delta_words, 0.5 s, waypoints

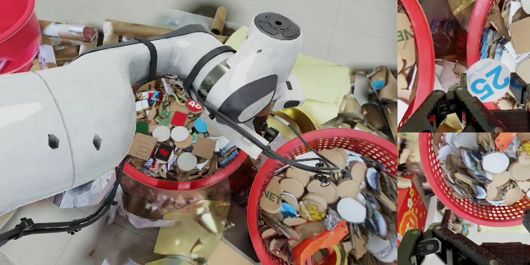R 412 470 60, 16 86 48, -94 -2 35, 88. L 110 598 317, 0 100 1, -77 -1 64, 56. Camera 876, 0 87 49, 100 0 0

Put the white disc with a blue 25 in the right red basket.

L right 91 down 1 near 140 tipaway 0 close 8
